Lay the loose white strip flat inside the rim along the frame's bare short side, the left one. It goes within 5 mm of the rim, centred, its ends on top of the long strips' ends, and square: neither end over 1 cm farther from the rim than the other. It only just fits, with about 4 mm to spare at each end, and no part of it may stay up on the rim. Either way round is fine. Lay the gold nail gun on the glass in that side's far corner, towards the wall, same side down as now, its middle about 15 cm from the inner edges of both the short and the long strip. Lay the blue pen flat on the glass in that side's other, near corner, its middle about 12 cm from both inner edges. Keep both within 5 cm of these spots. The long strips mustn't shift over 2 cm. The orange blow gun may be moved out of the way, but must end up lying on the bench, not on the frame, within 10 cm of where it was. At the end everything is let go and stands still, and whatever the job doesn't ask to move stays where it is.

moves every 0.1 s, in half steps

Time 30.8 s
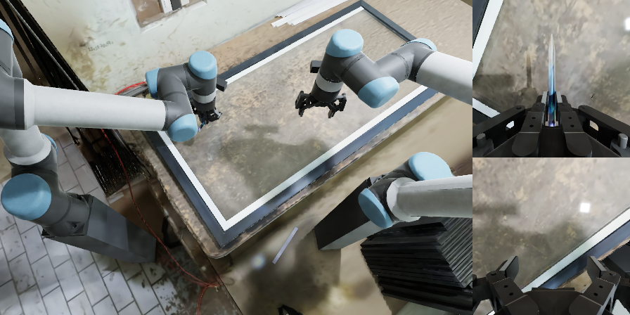C564 R562692380500600500600500492085 L470714389490599505589511457009

L606498293
L606514298
L605530300
L600552315
L597568327
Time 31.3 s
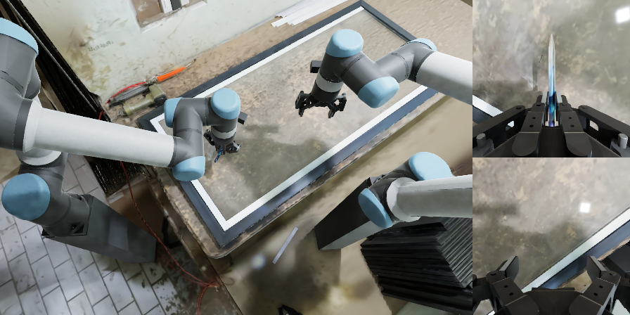C564 R562692380500600500600500492085 L485718359490599505589511457009

L578572361
L562570391
L544564426
L530558451
L519550473
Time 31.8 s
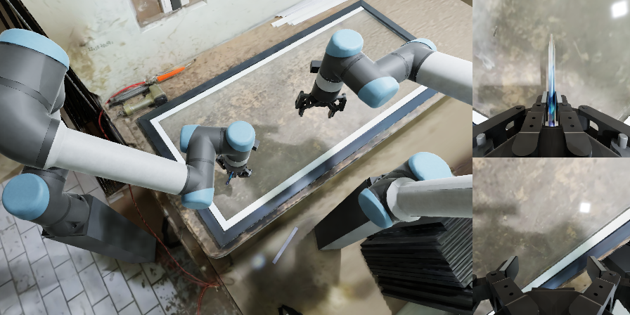C564 R562692380500600500600500492085 L493729344490599505589511457009

L513546484
L507534491
L504522494
L503512497
L501504497
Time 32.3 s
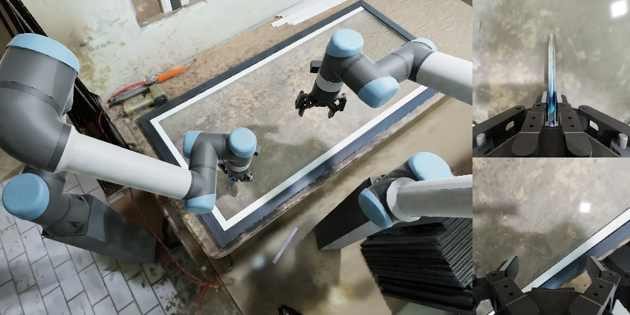C564 R562692380500600500600500492085 L495734343490599505590511457009

hold
hold
hold
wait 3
L500498500500500500517
L500498500500500500517
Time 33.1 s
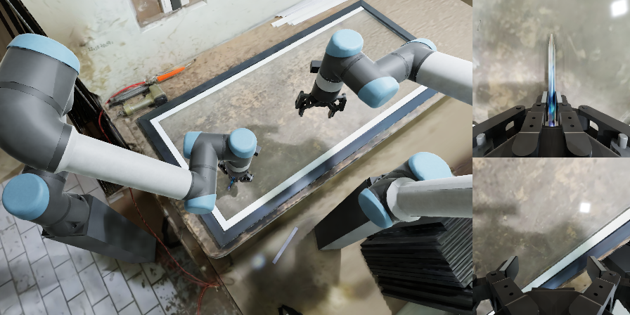C564 R562692380500600500600500492085 L495734342490599505589511457009

L500496500500500500517
L502496499499500498517
L502482499499500498510
L504470499
L506432500
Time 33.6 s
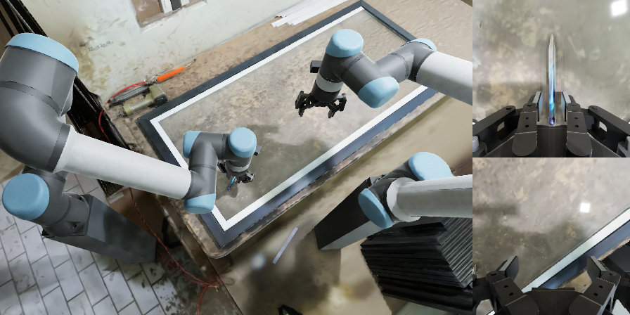C564 R562692380500600500600500492085 L494733342490599505589511457026

L509398501
L490382539501506502519
L468378575501512502519
L441404621503518503519
L418432656504522505519
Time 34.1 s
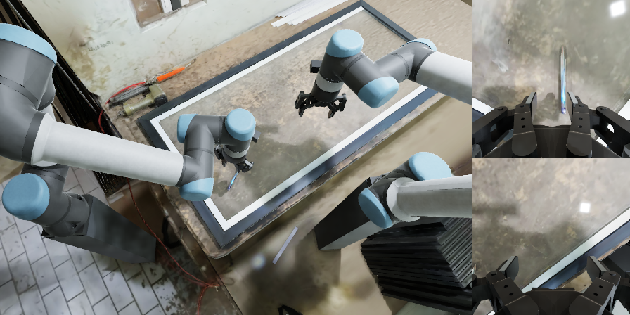C564 R562692380500600500600500492085 L492718349490599505587512453042

L406458678506524504506
L396476691505524507500
L390486697505526507500
L386490699505526507500
L384492700505526507500
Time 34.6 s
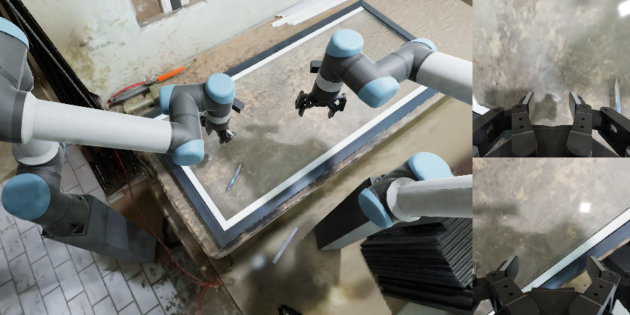C564 R562692380500600500600500492085 L477713377488599509580515442045

L382492700505526507500
L382492700507526506500
L382492700507526506500
L384492700507526506500
L384494700505526507500
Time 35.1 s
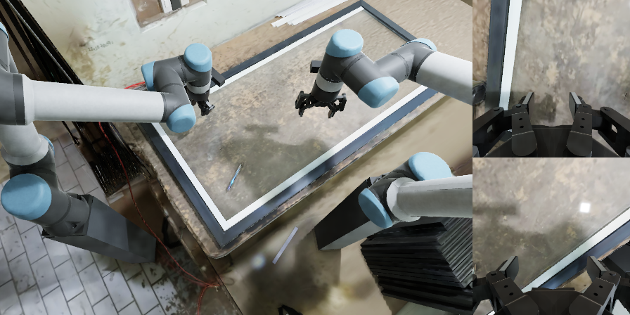C564 R562692380500600500600500492085 L460712407486598514571519432045

L384496700505526507500
L384500700505526507500
L387506690504522505500
L391510680504520505500
L397516667503514503500
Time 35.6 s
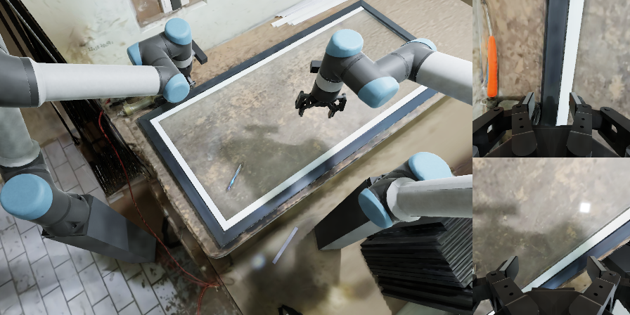C564 R562692380500600500600500492085 L444712435486597517561523424045

L400522654503508503500
L405528644
L408532636
L422528611
L437526590
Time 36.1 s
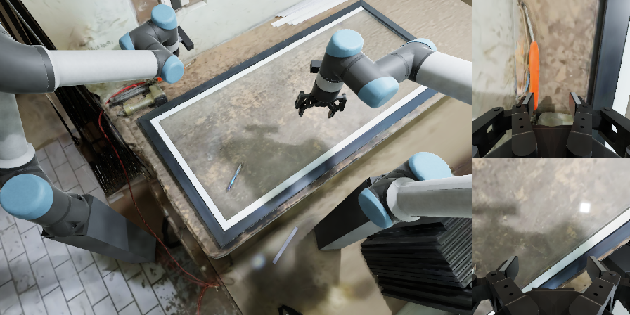C564 R562692380500600500600500492085 L431715455485597519559524423045

L456518561
L473512539
L484508524
L490506513
L495504509
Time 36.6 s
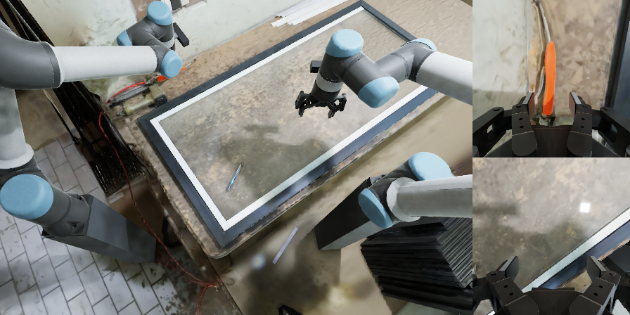C564 R562692380500600500600500492085 L427717461485597519559524423045

L496504506
L496504506
L497502503
hold
hold
